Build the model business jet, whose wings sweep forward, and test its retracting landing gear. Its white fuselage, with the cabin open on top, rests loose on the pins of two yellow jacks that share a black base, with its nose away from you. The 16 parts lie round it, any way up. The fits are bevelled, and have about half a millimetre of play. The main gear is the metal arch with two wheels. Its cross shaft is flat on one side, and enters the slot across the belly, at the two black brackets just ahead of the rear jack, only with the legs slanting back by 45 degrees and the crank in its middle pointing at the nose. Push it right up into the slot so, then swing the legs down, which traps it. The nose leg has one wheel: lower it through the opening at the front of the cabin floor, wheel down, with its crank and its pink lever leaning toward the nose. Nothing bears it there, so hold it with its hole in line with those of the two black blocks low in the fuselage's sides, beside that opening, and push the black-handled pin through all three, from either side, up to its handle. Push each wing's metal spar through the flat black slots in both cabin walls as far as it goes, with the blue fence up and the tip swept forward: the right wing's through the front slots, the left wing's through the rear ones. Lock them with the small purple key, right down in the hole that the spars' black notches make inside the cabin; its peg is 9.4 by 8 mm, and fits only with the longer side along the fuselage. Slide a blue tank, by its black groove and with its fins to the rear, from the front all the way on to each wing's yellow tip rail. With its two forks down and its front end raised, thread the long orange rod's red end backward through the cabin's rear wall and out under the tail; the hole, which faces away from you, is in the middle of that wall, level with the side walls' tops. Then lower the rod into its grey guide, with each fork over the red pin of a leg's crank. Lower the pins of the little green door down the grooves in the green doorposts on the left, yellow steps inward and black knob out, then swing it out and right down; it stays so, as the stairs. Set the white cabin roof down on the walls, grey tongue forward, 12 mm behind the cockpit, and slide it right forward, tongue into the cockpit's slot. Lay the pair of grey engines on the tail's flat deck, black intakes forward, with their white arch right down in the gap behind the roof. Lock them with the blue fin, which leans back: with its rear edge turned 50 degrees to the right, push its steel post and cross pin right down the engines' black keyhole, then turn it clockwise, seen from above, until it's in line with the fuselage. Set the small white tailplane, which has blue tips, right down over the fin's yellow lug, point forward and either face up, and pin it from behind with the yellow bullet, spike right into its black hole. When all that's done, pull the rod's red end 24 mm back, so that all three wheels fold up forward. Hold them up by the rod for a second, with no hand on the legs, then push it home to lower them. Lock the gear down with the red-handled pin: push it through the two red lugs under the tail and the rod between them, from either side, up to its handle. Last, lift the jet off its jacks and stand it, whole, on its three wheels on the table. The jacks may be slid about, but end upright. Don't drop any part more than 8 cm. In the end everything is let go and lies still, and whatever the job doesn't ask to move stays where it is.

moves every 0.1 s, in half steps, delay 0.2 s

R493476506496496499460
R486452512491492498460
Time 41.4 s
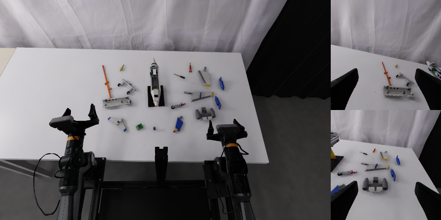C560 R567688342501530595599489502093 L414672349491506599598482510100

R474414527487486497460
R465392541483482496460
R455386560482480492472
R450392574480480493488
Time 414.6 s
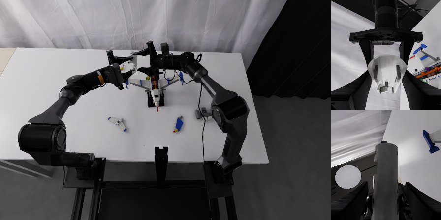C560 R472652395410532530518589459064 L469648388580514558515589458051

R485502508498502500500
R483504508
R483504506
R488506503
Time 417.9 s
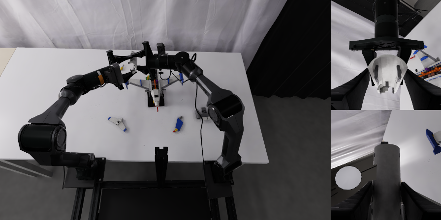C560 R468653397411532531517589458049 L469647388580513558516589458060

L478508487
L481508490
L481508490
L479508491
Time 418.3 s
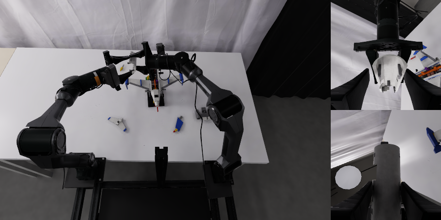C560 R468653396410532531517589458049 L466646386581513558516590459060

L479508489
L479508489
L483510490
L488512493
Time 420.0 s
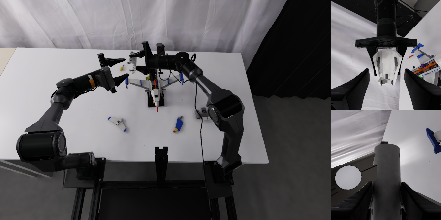C560 R469654397412535531521589460049 L461647384580515558516588456060

R521534511515490459490 L465554560465494492500
R515524503509492469490 L472544548470494495500
R515524503509492469490 L477552542470494495500
R515526505510492467490 L478562538468496493500
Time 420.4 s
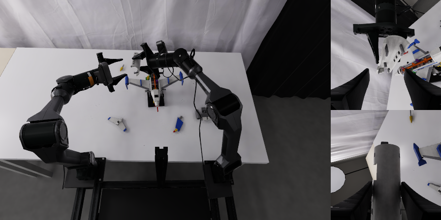C560 R472660399419551530542585469049 L456656391579522557521578441060

R511522503509494471490 L480560536472496494500
R511522502510494473490 L491568523474496494500
R511522502508492473490 L502574510476498495500
R509520502509492471490 L509582502474498496500
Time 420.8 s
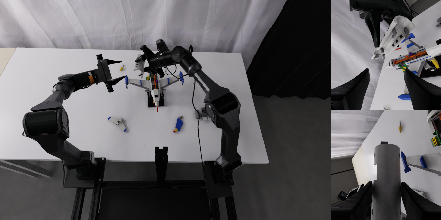C560 R476664401428561532556579476049 L454666396578529555525567430060

R511522502509492469490 L515590492475498498500
R511522502509492469490 L521590483477500499500
R511524502509492469490 L523590476480500501500
R506516501507496480490 L517562484486500501500
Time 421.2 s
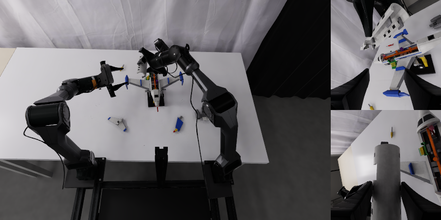C560 R478668402436570533569571482049 L455677394579534551526557422060

R506516501507496480490 L516562482486500503500
R509516502508496475490 L519568475484500504500
R511520503510494473490 L521580466482500504500
R516526506512492464490 L518578465482500504500
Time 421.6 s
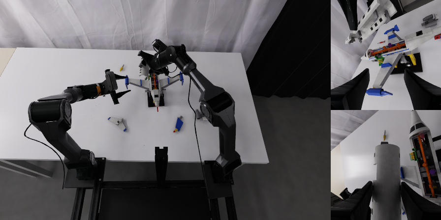C560 R480672403446577534579560489049 L459688388579539547526548416060

R519530510515492459490 L516572465483500506500
R521534511518492455490 L511548479489500505500
R523536511517492453490 L506530490495500503500
R524534513517492453490 L501516498
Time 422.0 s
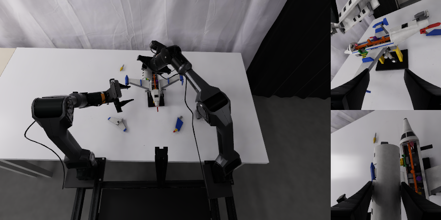C560 R484678405463584539591541498049 L461697383579544544525542413060

R524534513518492455490 L502512500
R524532513518492455490 L502512500
R522528513517492459490 L502512500
R518522508513494468490 L502510500
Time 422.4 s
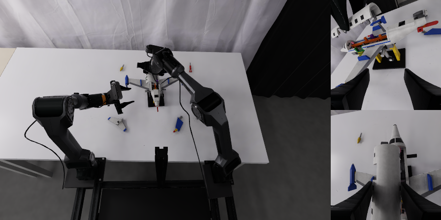C560 R488684408482587545598516507049 L461698383579544544526541413060

R512518505509498479490 L502506500
R506518501505500488490
R502520501502500493490
R496518501
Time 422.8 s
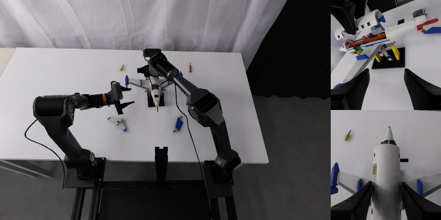C560 R490687408491587549599504510048 L461699383578545544525541413060

R495516503503500497490
R495514503
R497512503505500497490
R494506501
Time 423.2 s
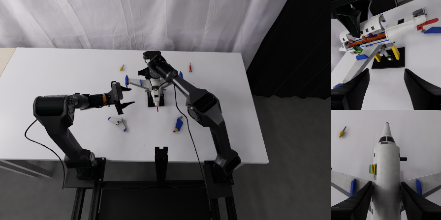C560 R491691409493587548599502511048 L461699383578545543525541412060

R494502501
R492498500
R492498500
R494496499
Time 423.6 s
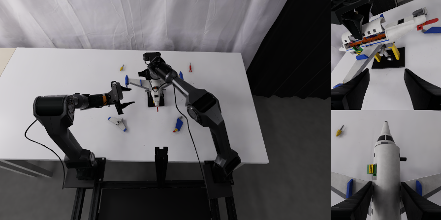C560 R491692409494587549599500511048 L461699383578545543525541412060

R494496499
R494498499
hold
hold
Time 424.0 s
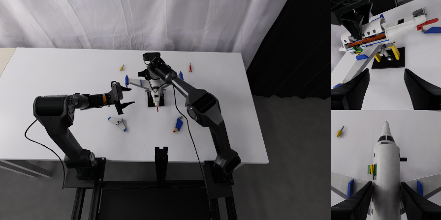C560 R490692409494586550599500511048 L461699383578545543525541412060

hold
hold
hold
hold
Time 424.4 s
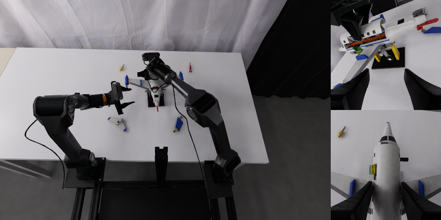C560 R489692408494586550599501511048 L461699383578545543525541412060

R502506501
R502512501
R500510502
R500510502
R502512501500502498490
R502512501
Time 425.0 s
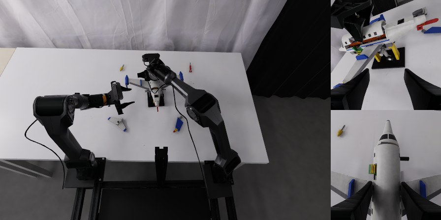C560 R489693408494586550599501511048 L461699383578545543525541412060

R502508501
R500506500
hold
hold
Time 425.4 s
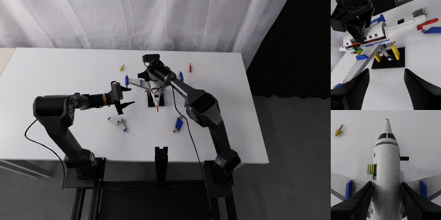C560 R490695409495586550599500510048 L461699383578545543525541412060

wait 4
R500502500
R502504501
R502508501
R500510502
R498508500
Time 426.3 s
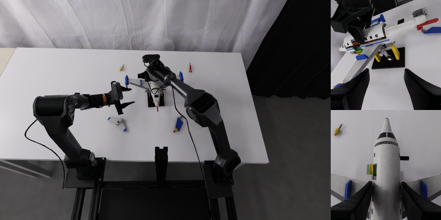C560 R490696409495587550599499510048 L461699383578545543525541412060

R498504500
hold
hold
hold
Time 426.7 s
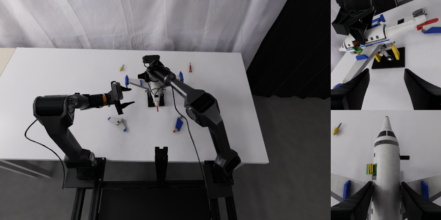C560 R490696409495586550599500510048 L461699383578545543525541412060

R500504500
R500508500
R498508499
R498508499
R498506500
R500504500
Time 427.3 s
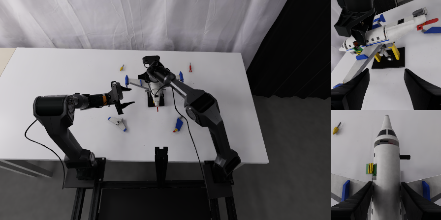C560 R490698409495586550599500510048 L461699383578545543525541412060

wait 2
R499502504
R500502508
R499502513
R499502515
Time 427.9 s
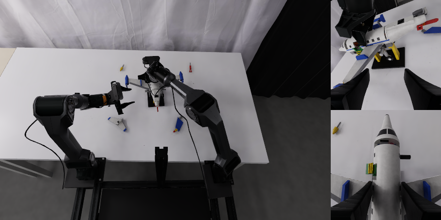C560 R490698409495586550599500510048 L461699383578545543525541412060

R500502516
R499502515
R500502510
R501502504
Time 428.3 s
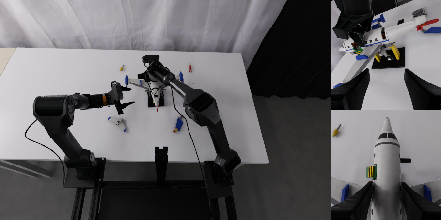C560 R489698411495586551599499510048 L461699383578545543525541412060

hold
hold
hold
hold
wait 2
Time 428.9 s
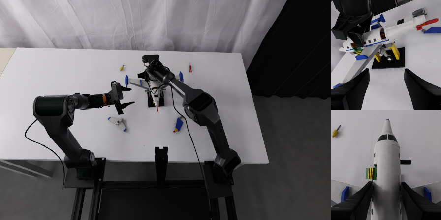C560 R489698412496586551599499510048 L461699383578545543525541412060

hold
hold
hold
R502502501498500500514
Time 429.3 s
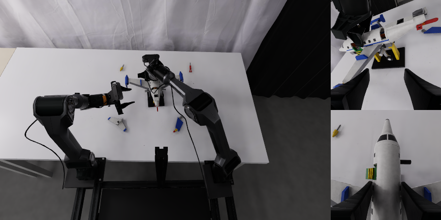C560 R489698412495586550599500510048 L461699383578545543525541412060

R502502501498500500514
R502502500500500500512
hold
R497494497
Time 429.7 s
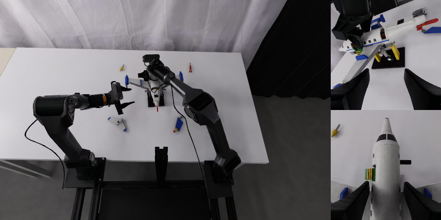C560 R490699412495587549600500510061 L461699383578545543525541412060

R498494499
R498494499
R498478490
R498462482
R501448477
R504442472
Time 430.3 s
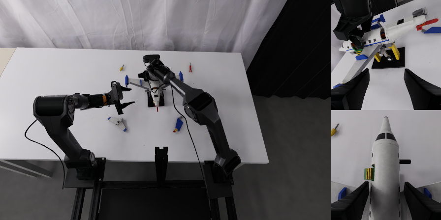C560 R490696411495586550599500510061 L461699383578545543525541412060

R506460480
R503476489
R502488493
R503490495
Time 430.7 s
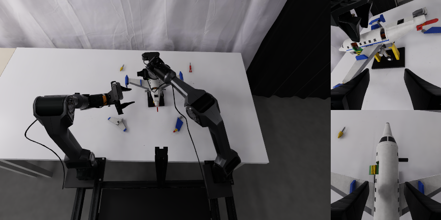C560 R489691409495586550599500510061 L461699383578545543525541412060

R503492495
R503492495
R501492498
R502494500
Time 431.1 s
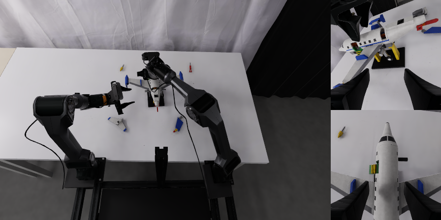C560 R490691408495587550600500510061 L461699383578545543525541412060

R500496500
hold
hold
hold
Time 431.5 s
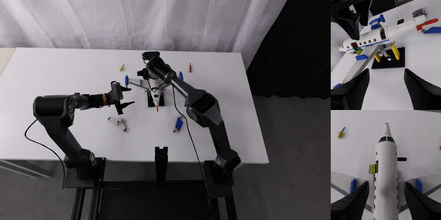C560 R490690408495587550600500510061 L461699383578545543525541412060

hold
R515482492500490498516
R531464484501480494516
R551444473500466490530
R567436470501460487523
R572452466498456484512
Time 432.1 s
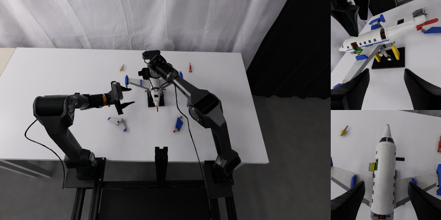C560 R493684406493586550598497520086 L461699383578545543525541412060

R572470464494456483500
R569502463489456480500
R569526463485456479500
R569548463482458478500
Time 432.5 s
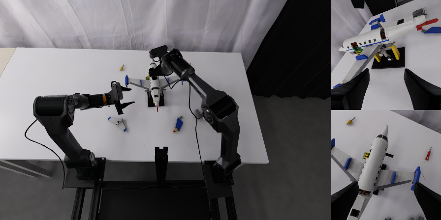C560 R505676400488588546589489544097 L461699383578545543525541412060

R567558463482460476500
R545544475486474485500
R543544475486474485500
R551548471486472483500
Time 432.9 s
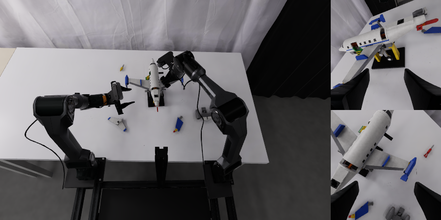C560 R516683395491593536574482565097 L461699383578545543525541412060

R540540476488478486500
R545544475486476485500
R551548471486472483500
R542540478488478486500
